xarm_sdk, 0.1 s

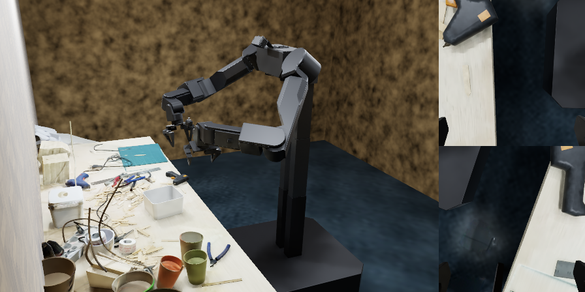R 538 -147 140, -10 24 -97, 92 39 1, 98. L 518 109 138, 2 -34 -94, -100 -4 0, 99. Base. Camera 977 1658 795, -31 -89 -34, -94 33 0
right.set_servo_cartesian([538.2, -147.5, 139.5, 179.7, -15.2, 112.8])
right.set_gripper_position(829)
left.set_servo_cartesian([517.7, 108.7, 137.8, -179.8, -19.9, -87.6])
left.set_gripper_position(845)
base.move(0.0, 0.0, 0.0)

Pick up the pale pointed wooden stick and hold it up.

right.set_servo_cartesian([538.0, -147.3, 139.5, 179.6, -15.3, 112.9])
left.set_servo_cartesian([517.6, 108.5, 137.6, -179.8, -20.0, -87.6])
base.move(9.8, 0.8, 0.0)
